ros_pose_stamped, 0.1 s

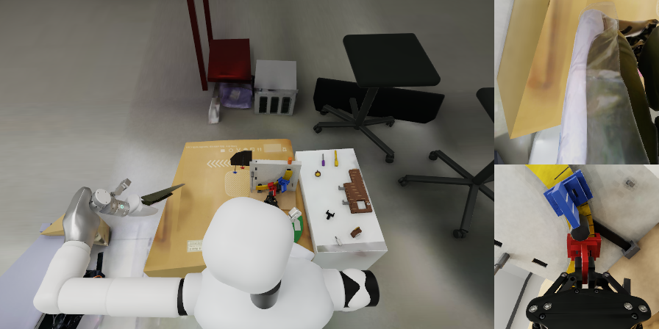R 497 -88 44, 100 -9 0, -5 -55 -83, 6. L 384 417 113, 19 -48 -86, 19 -84 51, 70. Camera -160 33 1250, 56 -1 -83, -4 -100 -1
right_pose: {position: {x: 0.4971, y: -0.0880, z: 0.0443}, orientation: {x: -0.607, y: 0.362, z: -0.637, w: 0.307}}
right_gripper: {position: 0.0058}
left_pose: {position: {x: 0.3837, y: 0.4174, z: 0.1131}, orientation: {x: 0.956, y: 0.120, z: 0.068, w: 0.259}}
left_gripper: {position: 0.0704}

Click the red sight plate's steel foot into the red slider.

right_pose: {position: {x: 0.4968, y: -0.0889, z: 0.0429}, orientation: {x: -0.606, y: 0.364, z: -0.638, w: 0.305}}
right_gripper: {position: 0.0199}
left_pose: {position: {x: 0.3838, y: 0.4176, z: 0.1130}, orientation: {x: 0.956, y: 0.121, z: 0.068, w: 0.259}}
